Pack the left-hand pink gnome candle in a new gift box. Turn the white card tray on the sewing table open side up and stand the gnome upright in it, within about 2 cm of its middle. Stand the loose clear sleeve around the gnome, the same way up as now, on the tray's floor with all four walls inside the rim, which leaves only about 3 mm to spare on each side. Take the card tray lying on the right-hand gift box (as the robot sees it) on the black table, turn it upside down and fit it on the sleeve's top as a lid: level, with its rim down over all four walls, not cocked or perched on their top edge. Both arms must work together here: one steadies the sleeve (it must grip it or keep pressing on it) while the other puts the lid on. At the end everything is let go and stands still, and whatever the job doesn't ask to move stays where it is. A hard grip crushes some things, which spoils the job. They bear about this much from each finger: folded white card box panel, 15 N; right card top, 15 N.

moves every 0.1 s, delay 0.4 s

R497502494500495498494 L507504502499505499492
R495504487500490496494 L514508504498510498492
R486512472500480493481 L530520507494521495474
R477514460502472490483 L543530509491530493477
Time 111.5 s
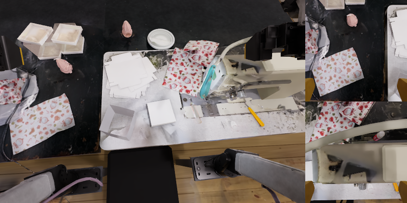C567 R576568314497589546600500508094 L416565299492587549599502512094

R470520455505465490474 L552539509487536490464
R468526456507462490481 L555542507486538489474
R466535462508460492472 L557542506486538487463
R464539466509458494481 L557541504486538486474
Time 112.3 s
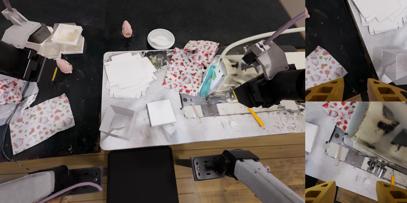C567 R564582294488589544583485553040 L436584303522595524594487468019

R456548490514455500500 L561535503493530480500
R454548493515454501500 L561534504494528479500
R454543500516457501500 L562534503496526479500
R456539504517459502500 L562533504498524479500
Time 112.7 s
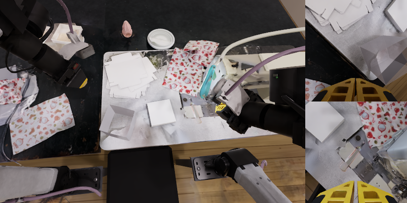C567 R553599287471583547553473580001 L453599304539592496574466442000

R463532514514467501500 L561532502500522479500
R471530520510473499500 L560533501501520479500
R481528527507481499500 L554531498501516481500
R489528530504487499500 L548529494501513483500
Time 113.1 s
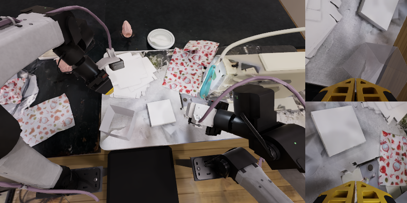C567 R541613288453576546519458589000 L469612304548584476551450430000

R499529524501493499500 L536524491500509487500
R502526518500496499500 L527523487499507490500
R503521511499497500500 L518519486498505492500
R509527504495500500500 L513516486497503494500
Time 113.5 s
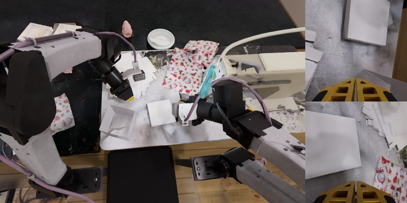C567 R530625299441570541493445583000 L488628304554575463525443421000

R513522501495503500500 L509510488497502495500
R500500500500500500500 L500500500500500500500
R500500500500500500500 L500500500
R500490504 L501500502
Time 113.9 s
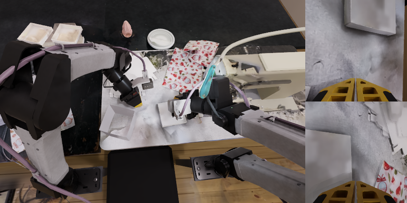C567 R528632305440569539487443581000 L494636301556572459516442420000

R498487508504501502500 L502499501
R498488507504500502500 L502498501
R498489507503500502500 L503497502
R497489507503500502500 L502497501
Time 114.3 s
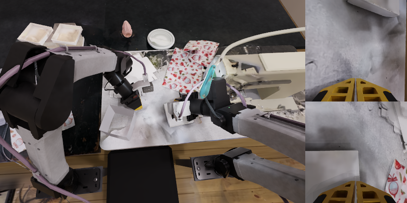C567 R529636304442573536486447584000 L494639299555572458515441420000

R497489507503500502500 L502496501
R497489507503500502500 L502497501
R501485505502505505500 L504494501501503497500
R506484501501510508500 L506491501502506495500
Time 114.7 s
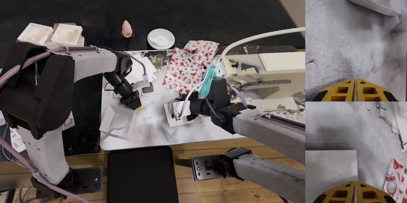C567 R529635304442573537486447583000 L494639299555572458515442420000

R512485492498521512500 L512486506507513491500
R518490482494530514500 L518482510511518487500
R516500478489535513500 L525485513515522484500
R511508480484538510500 L526490512515524483500
R508516481481538508500 L526495511515525484500
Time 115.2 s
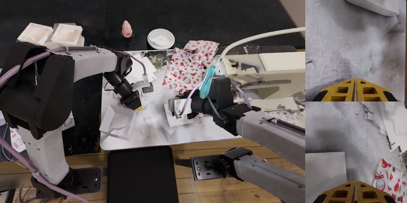C567 R529630306440568543493442581000 L494638299555571457513442420000

R510518484480540506500 L527497511515525483500
R513517486482541503500 L526499510515525483500
R513513488485542502500 L526501510515525483500
R512503493490542502500 L525503510515525483500
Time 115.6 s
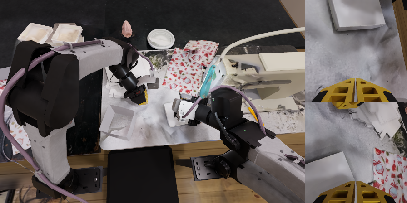C567 R531625299446564555523448582000 L501632303556570456490453412000

R510496498495542502500 L525504509515524482500
R510495498498541501500 L524506508515523482500
R510494497501539500500 L524507508515523482500
R509492497505537500500 L524508507514521483500
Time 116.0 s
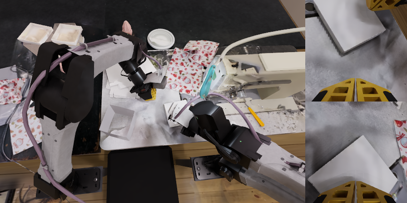C567 R532631290465576554548465581000 L508631307556568453463469412000

R507491498508536501500 L523509507513520484500
R505491498511534502500 L521510505510517486500
R503491497513533502500 L520510504509514488500
R500493496514531503500 L517510502507511491500
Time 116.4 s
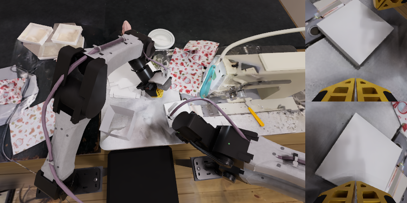C567 R534632286489582555569466564000 L515633311556567451442490419000

R498495495516529504500 L516509500505509493500
R496502494516525505500 L515508500503507494500
R494508494516522505500 L514509499501505496500
R495512498512515504500 L513509498500504497500
